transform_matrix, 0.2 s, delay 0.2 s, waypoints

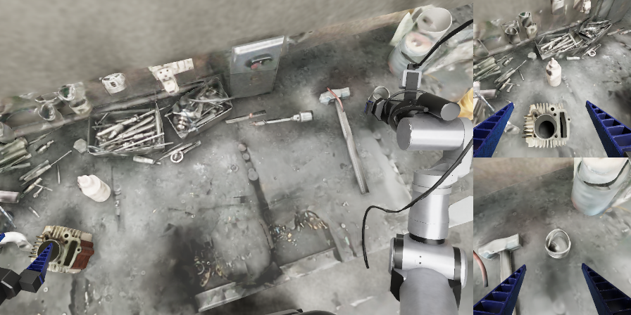R 560 -487 101, 69 -20 -69, -28 -96 0, 82. L 341 414 220, 76 -31 -57, -38 -93 1, 103. Camera 197 5 885, 34 -7 -94, -19 -98 0
right matrix: 0.664 -0.284 0.691 0.560 -0.198 -0.959 -0.204 -0.487 0.721 -0.001 -0.693 0.101; gripper: 0.082
left matrix: 0.531 -0.375 0.760 0.341 -0.208 -0.927 -0.312 0.414 0.821 0.008 -0.570 0.220; gripper: 0.103

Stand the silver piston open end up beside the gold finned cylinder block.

right matrix: 0.684 -0.308 0.661 0.574 -0.221 -0.951 -0.215 -0.497 0.695 0.001 -0.719 0.103; gripper: 0.085
